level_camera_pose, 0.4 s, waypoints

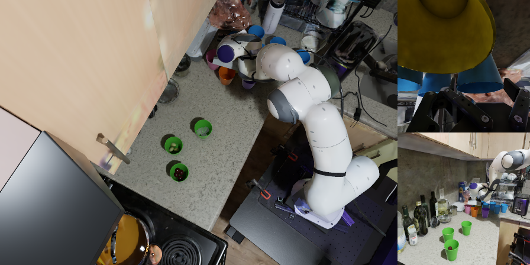R 175 1351 868, 20 73 65, -95 -1 30, 87. Camera 1424, 0 96 28, 100 0 0
R544838467520573565405499530087

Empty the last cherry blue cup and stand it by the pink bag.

R542813461521573565405500531088
